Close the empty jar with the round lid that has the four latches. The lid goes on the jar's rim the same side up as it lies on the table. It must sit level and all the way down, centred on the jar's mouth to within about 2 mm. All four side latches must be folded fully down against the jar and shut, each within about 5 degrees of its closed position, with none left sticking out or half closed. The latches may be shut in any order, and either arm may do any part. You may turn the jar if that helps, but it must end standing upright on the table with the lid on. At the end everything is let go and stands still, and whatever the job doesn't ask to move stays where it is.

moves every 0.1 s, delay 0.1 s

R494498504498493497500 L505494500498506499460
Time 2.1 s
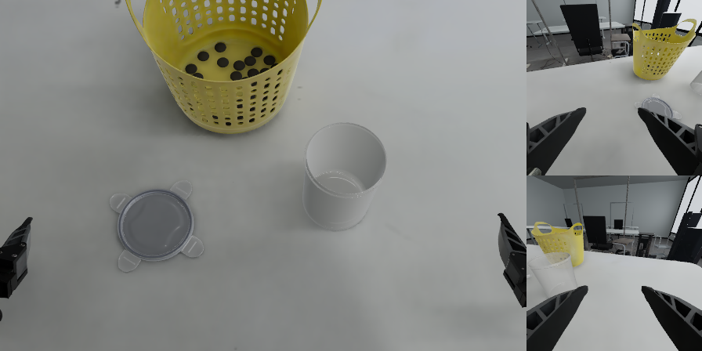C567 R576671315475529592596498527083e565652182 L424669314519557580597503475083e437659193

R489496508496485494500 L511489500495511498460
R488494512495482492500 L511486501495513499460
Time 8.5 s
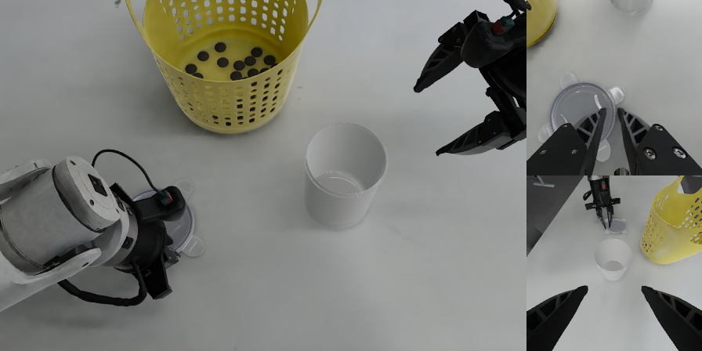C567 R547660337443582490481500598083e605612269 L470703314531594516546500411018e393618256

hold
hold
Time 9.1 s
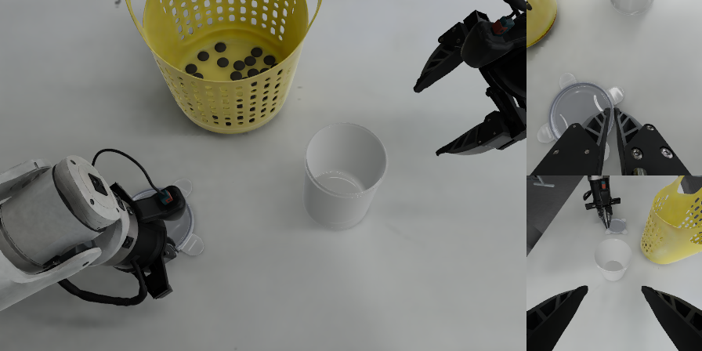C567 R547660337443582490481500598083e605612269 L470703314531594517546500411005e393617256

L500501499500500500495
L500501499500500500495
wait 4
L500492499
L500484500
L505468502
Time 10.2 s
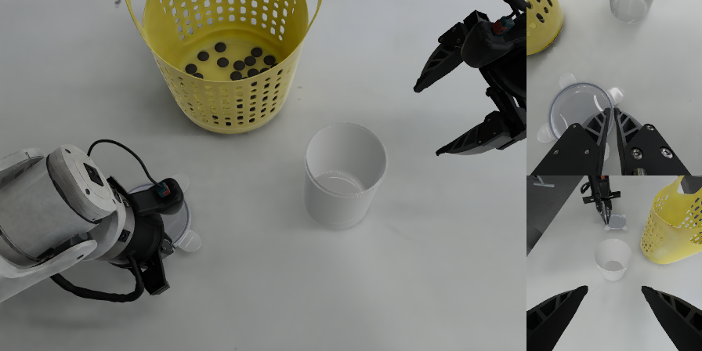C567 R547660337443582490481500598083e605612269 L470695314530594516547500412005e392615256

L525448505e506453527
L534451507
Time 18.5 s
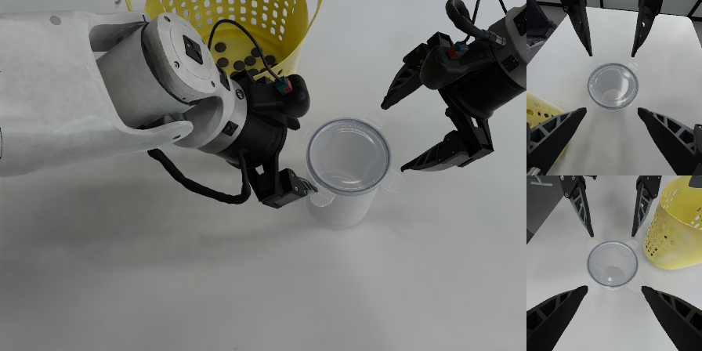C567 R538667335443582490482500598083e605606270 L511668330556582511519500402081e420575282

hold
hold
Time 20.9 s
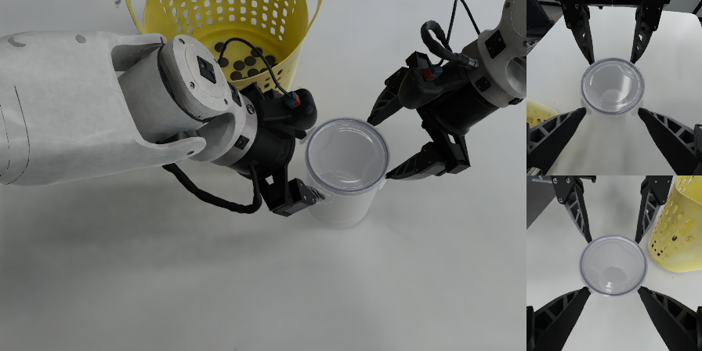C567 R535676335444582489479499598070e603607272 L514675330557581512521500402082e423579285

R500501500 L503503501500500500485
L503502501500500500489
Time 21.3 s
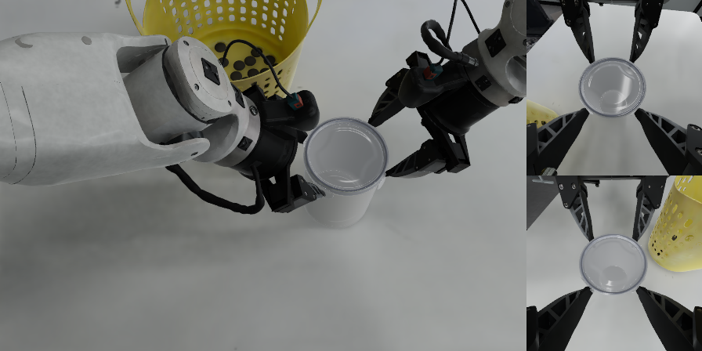C567 R535676335444582489480500598066e603607273 L515676331557582512521500402070e424580286

L502500499500500500494
L502500499500500500495
L502500499500500500505
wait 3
R501500499500500500517 L500500499500500500514
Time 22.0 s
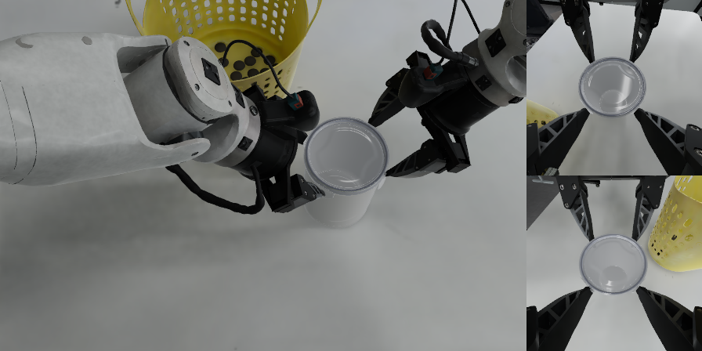C567 R535676335444582489480500598066e602607273 L515676331557582512521500402069e424580286

R502499500500500500517 L498499499500500500513
R508495502500500500510 L494495498500500500509
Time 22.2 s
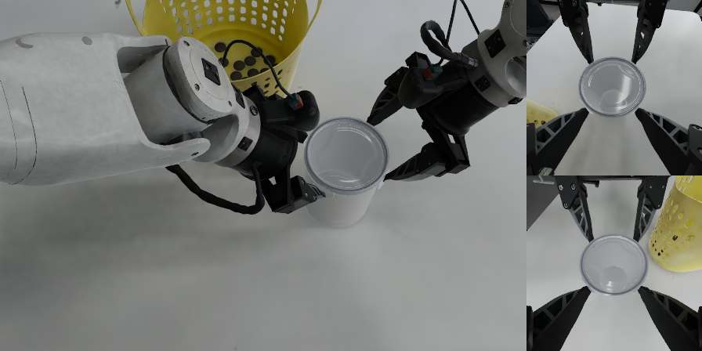C567 R535676335444582488479500598077e602607273 L514676330557582512521500402077e423580285

R513491504 L489491497
R518481507 L485483496
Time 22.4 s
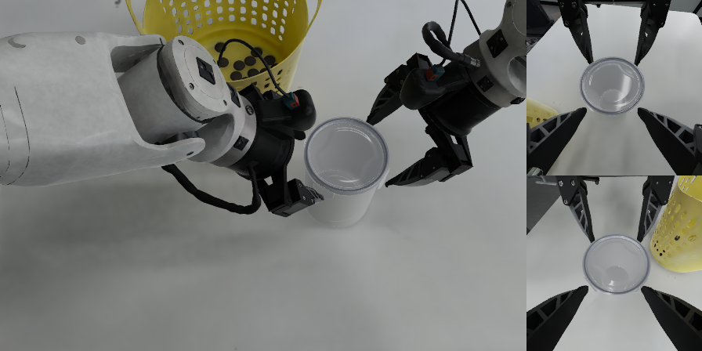C567 R535676334444582487479501598082e603607272 L514675330557581512521500402081e423580285

R521474507 L482477495
R525465509 L478468495
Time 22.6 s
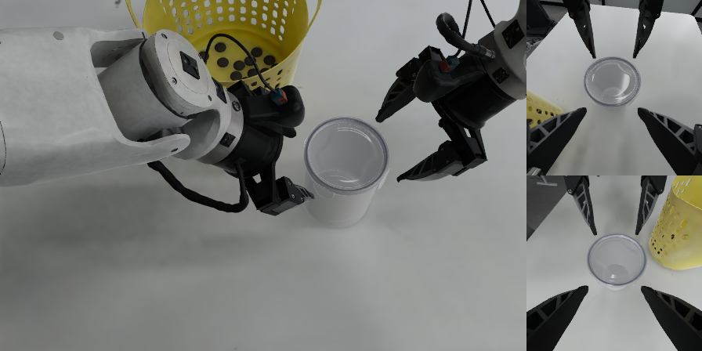C567 R539671335444581487479501598082e604605272 L510671330557581512521500402081e419577282

R528460510 L475464493e471488477
R518473509 L485477496e481496485
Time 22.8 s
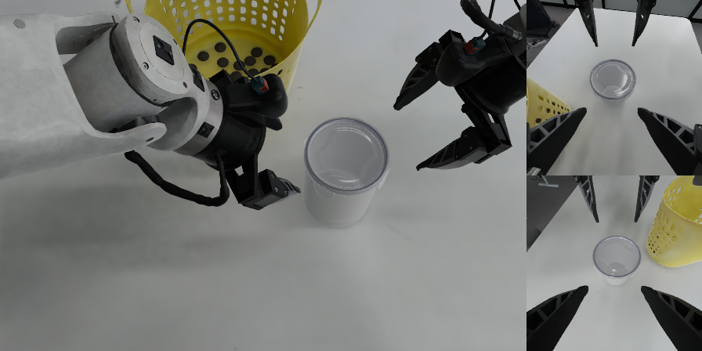C567 R544665336444582486478501598082e605603271 L505664329557582512521499402081e414574278

R508490506 L498492498
R503499501 L501500497
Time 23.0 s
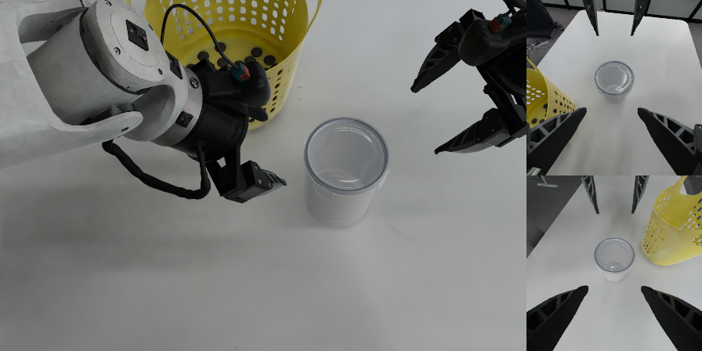C567 R547660337443582488479500598082e605601270 L502660328557581512521500402081e411573276

R503499501
R502499501
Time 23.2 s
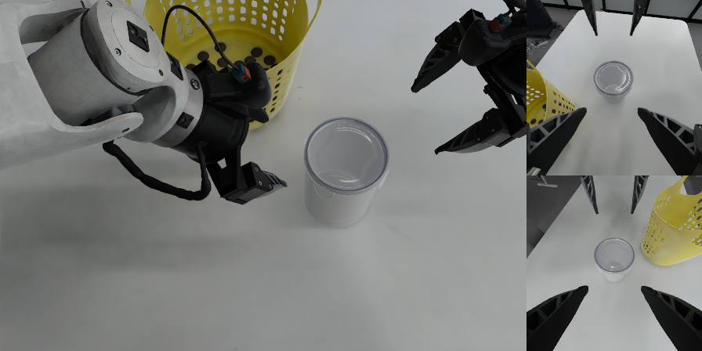C567 R547660337443582488479500598082e605601270 L502661328557582512521500402081e411573276

R502499501
R502499501
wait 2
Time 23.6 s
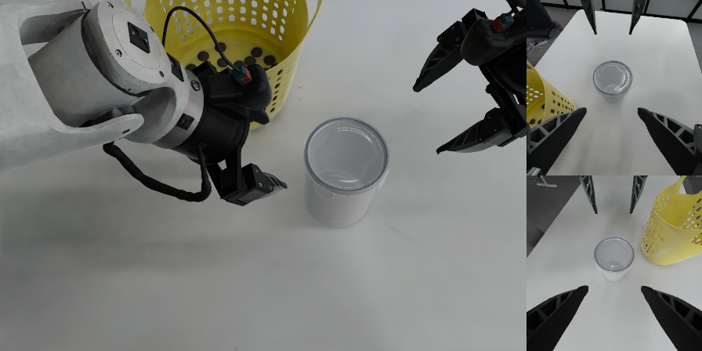C567 R547660337443582488479500598082e606601270 L502661328557582512521500402081e411573276

hold
hold
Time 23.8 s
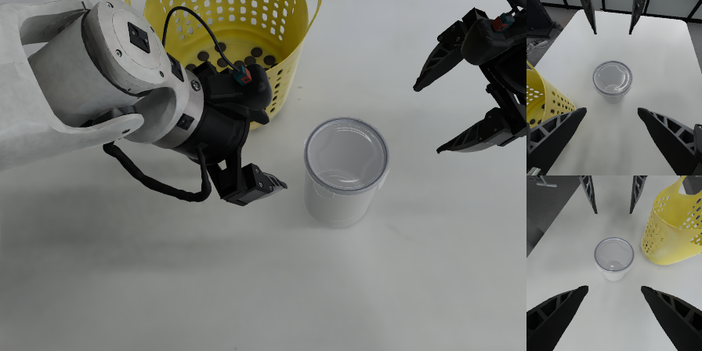C567 R547660337443582488479500598082e606601270 L502661328557582512521500402081e411573276

hold
hold
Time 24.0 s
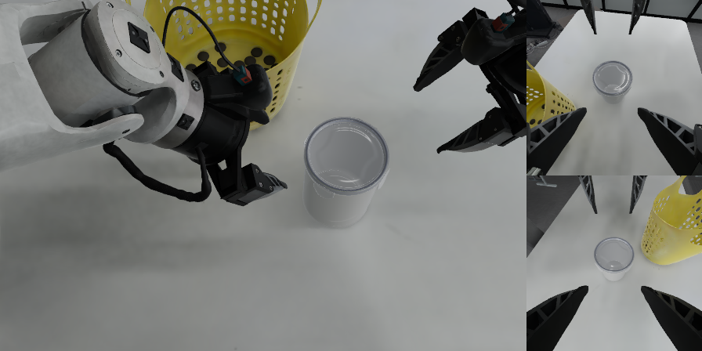C567 R547660337443582488480500598082e606601270 L502660328557582512521500402081e411573276

hold
hold
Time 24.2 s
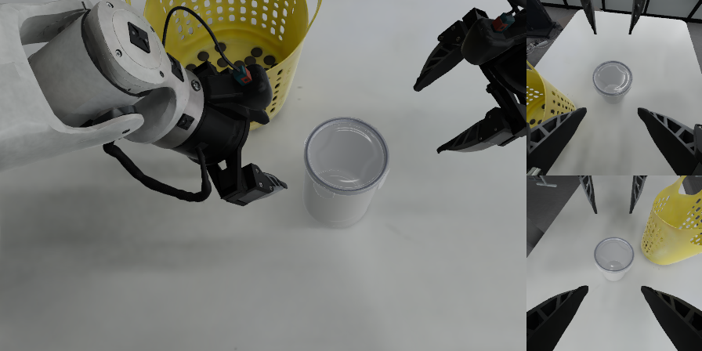C567 R547660337443582488480500598082e606601270 L502660328557582512521500402081e411573276

hold
hold
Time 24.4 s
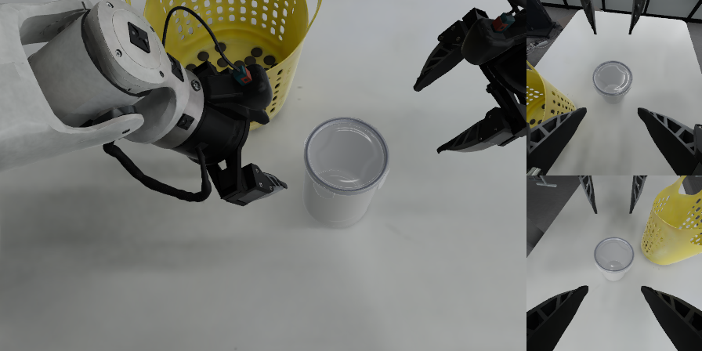C567 R547660337443582488480500598082e606601270 L502660328557582512521500402081e411573276

hold
hold
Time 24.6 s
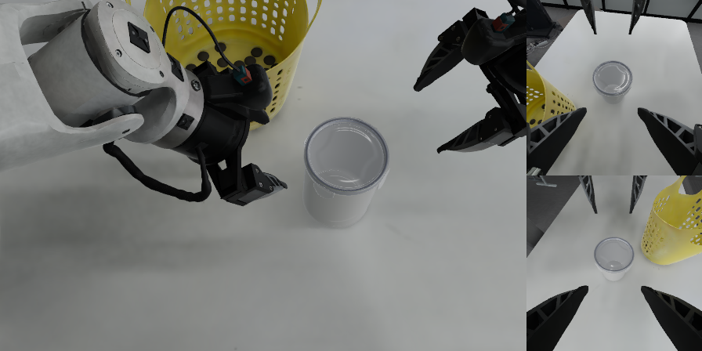C567 R547660337443582488480500598082e606601270 L502660328557582512521500402081e411573276

done
